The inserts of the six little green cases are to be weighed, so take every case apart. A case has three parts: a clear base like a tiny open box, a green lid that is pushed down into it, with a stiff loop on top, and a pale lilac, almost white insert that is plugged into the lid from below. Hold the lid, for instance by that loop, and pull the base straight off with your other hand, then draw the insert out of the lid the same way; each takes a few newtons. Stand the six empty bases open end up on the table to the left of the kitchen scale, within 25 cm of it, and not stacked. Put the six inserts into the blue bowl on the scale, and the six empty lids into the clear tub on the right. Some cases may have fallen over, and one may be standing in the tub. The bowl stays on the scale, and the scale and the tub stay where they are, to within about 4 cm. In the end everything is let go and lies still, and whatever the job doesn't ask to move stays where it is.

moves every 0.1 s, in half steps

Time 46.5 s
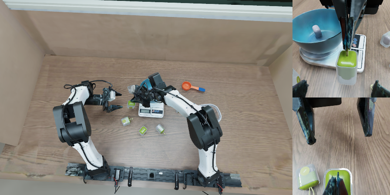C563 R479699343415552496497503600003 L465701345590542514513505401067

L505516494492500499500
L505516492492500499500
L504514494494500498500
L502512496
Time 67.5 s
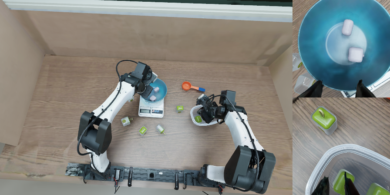C563 R569706329463586535573503568016 L497695357527589536578502437035

R424486508508442503500 L459506469523528488500
R422484506510442503500 L459506467523530488505
R422484504510442503500 L461506465523530488505
R422484504510442505505 L463508467523530488506
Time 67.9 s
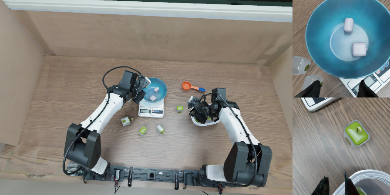C563 R558706327455586523551504586017 L491695354538581545571507430040

R422484504510444505505 L467510467523530488500
R422486504508444505500 L467512465523530488506
R422486502508444505500 L469512462525532486500
R422486504509444507500 L469512462525532486505
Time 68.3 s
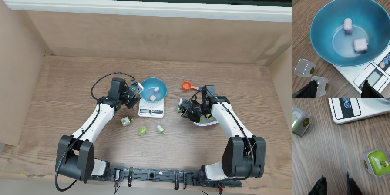C563 R547706325449586510526504597020 L485695350549570552563513424047

R422486502509444507500 L471512462525532486500
R420488502509444507500 L473514462527532486506
R420488500509444507500 L475512460527534486500
R420490500509444507505 L475514458527534486506
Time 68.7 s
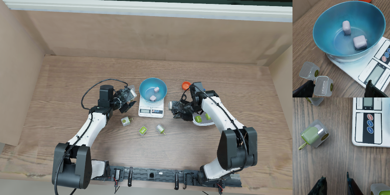C563 R536706323448585495498505600021 L479696347560557556556520419054

R422490498509444507505 L475512458527534486500
R422492498507444509500 L477520458527534484505
R422492498507444509500 L477528458525532484500
R420492498507444509500 L476530456523532484506
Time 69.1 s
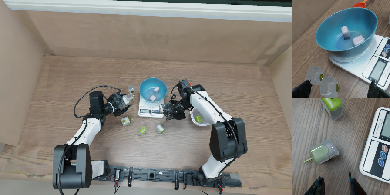C563 R525706321450585480470505595024 L473698344570544557548530418060

R420492498507444509500 L476536454521532482500
R419494496507446509500 L473532458525532484505
R419496496505448510500 L473526458527530484500
R419498494505448510500 L471524462527526484506
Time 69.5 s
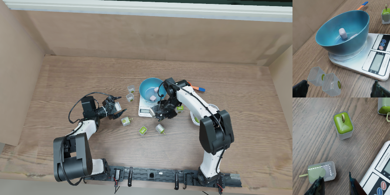C563 R514706319457584467445505584024 L466701341578531554542538418067

R423498496505452510500 L473522464523524484505
R444500499503464508500 L483522467513520487500
R452500498503472508500 L496520472511516489500
R457502495502478506500 L504520480507514491500
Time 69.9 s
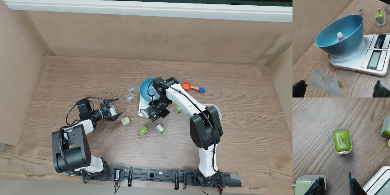C563 R506706318462583460432504573024 L463702339583524551538543418070

R457504493502480506500 L505526484503510492500
R461504493500482504500 L503526486500508494500
R472504496500488504500 L503524484498506494500
R480508498500492504500 L505518486498506496500
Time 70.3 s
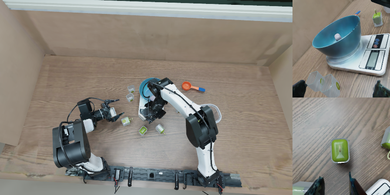C563 R502706317464583458426503567024 L464704339585521548536544418070

R486512497 L507516489500506496500
R486516495498496502500 L509514491500506498500
R489522489 L511514491500506498500
R491524487494496500500 L513512491500506498500
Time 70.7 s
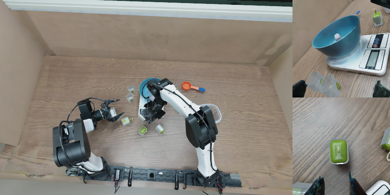C563 R501707316464583458426502567024 L464704339585521548535546418070

R491520489494498500500 L511512491500506496500
R491514493 L509514491498504496500
R491512493 L507516489496504496500
R491512493 L507518487492504495500
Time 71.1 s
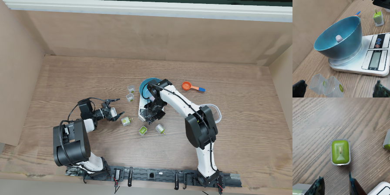C563 R501708316464583457426502567024 L465704340585520548534549419070

R489510493 L507518485492504495500
R491510493 L507518487492504495500
R494508495 L507512487494504496500
R496504498 L507508489
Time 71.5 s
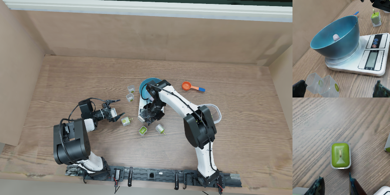C563 R501709315465582456425503566024 L465705339586521547534545417070

L505504492
L502502496
hold
hold
